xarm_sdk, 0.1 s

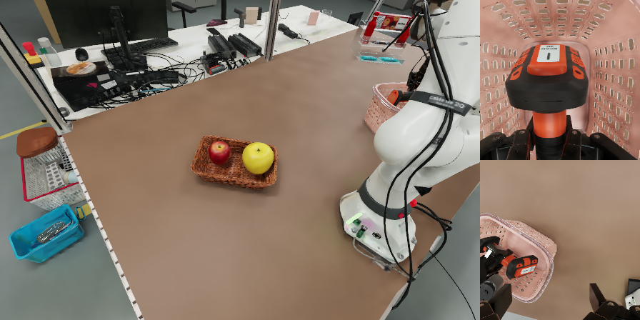R 231 -289 370, -12 31 -94, -3 -95 -31, 88. L 179 -46 157, -1 1 -100, -87 50 1, 34. Camera 2 1096 671, 48 -46 -75, -63 -77 8
right.set_servo_cartesian([231.0, -288.9, 369.7, -162.1, 6.7, 0.6])
right.set_gripper_position(850)
left.set_servo_cartesian([179.0, -45.9, 156.8, 179.3, 0.3, -119.7])
left.set_gripper_position(328)

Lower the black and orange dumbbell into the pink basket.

right.set_servo_cartesian([231.1, -289.0, 369.9, -162.1, 6.7, 0.5])
left.set_servo_cartesian([177.3, -48.2, 111.9, 180.1, -0.2, -119.5])
left.set_gripper_position(1)
